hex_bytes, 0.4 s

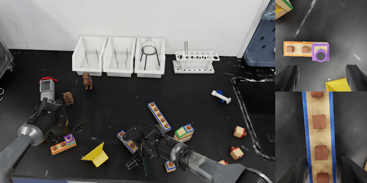R 14 735 303, -17 96 21, 74 -1 67, 31. L -261 656 354, -12 96 24, 88 -1 47, 55. Camera 766, 0 76 65, 100 0 0

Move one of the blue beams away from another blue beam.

7FB80A80B800800800FFF8008008008008008006FA
